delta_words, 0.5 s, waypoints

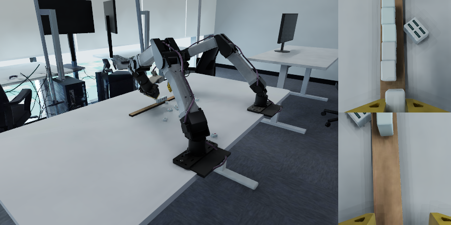R 27 434 1358, -38 82 -42, -76 -2 66, 38. L -76 418 1204, 38 79 48, 77 2 -63, 11. Camera 476, 0 39 92, 100 0 0

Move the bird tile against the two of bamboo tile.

R right 20 up 7 away 15 ccw 2 tipleft 1 open 1 L left 1 down 15 away 9 tipnear 1 ccw 1 tipleft 1 close 6
